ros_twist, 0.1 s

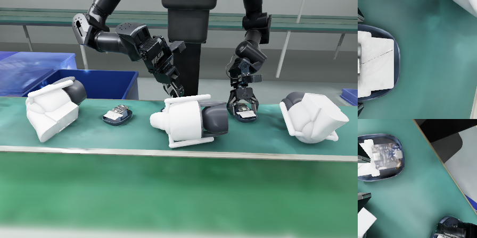R 250 -43 120, -21 37 -90, 65 74 16, 43. L 216 257 5, 48 15 -86, 31 -95 1, 101. Camera 1089 -19 512, -85 -1 -52, -2 100 2

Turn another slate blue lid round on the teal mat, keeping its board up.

right_twist: {linear: {x: 0.195, y: -0.018, z: 0.157}, angular: {x: 0.78, y: -0.02, z: -0.80}}
right_gripper: {position: 0.040}
left_twist: {linear: {x: -0.004, y: -0.003, z: 0.002}, angular: {x: 0.00, y: 0.00, z: 0.00}}
left_gripper: {position: 0.079}
